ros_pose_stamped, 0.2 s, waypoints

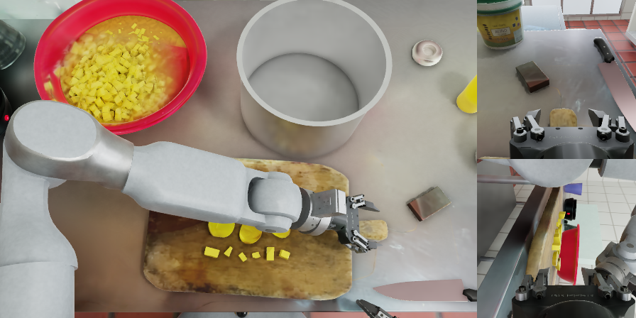R 144 -234 68, 59 80 -10, 1 12 99, 46. L 296 -287 56, -4 -81 -59, -100 5 0, 71. Camera 152 1 873, 34 1 -94, 0 -100 -1
right_pose: {position: {x: 0.1441, y: -0.2340, z: 0.0684}, orientation: {x: 0.208, y: 0.712, z: 0.630, w: 0.230}}
right_gripper: {position: 0.0463}
left_pose: {position: {x: 0.2962, y: -0.2872, z: 0.0557}, orientation: {x: 0.616, y: -0.645, z: 0.312, w: 0.328}}
left_gripper: {position: 0.0707}

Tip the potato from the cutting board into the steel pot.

right_pose: {position: {x: 0.1436, y: -0.2334, z: 0.0689}, orientation: {x: 0.207, y: 0.712, z: 0.631, w: 0.229}}
right_gripper: {position: 0.0464}
left_pose: {position: {x: 0.2967, y: -0.2877, z: 0.0556}, orientation: {x: 0.616, y: -0.645, z: 0.312, w: 0.327}}
left_gripper: {position: 0.0700}
